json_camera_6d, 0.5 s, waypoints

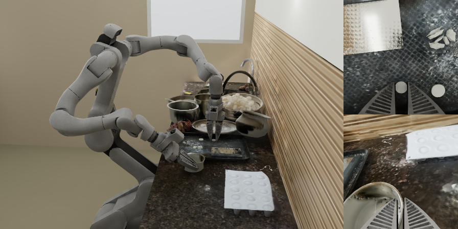R 110 239 1611, 77 57 28, -6 50 -86, 10. L 233 132 1946, 1 92 39, -97 -8 21, 20. Base. Camera 816, 0 -94 -34
{"right": {"position": [0.110, 0.239, 1.611], "rotation": [0.634, -0.649, -0.421, -0.060, 0.501, -0.863], "gripper": 0.010}, "left": {"position": [0.233, 0.132, 1.946], "rotation": [-0.224, 0.378, -0.898, -0.975, -0.079, 0.210], "gripper": 0.020}, "base": [0.000, 0.000, 0.000]}

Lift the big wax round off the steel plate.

{"right": {"position": [0.109, 0.243, 1.611], "rotation": [0.634, -0.649, -0.421, -0.060, 0.501, -0.863], "gripper": 0.045}, "left": {"position": [0.234, 0.135, 1.945], "rotation": [-0.225, 0.378, -0.898, -0.974, -0.077, 0.211], "gripper": 0.033}, "base": [0.000, 0.000, -0.001]}
